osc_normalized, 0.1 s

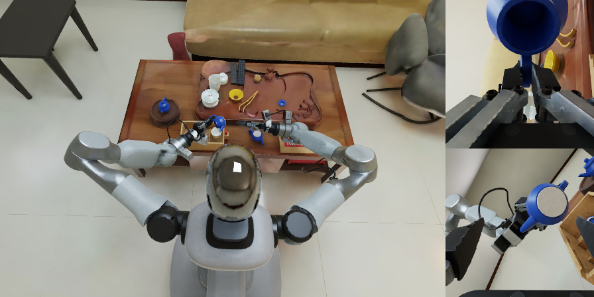R 495 -33 203, 3 99 16, 56 11 -82, 85. L 534 89 179, 74 -67 -2, -10 -8 -99, 9. Camera -157 22 1176, 47 1 -88, 4 -100 1

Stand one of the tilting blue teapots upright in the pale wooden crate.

[-0.003, 0.002, 0.001, 0.000, 0.000, 0.000, -0.85, 0.002, 0.014, -0.018, 0.108, 0.024, -0.043, 1.00]
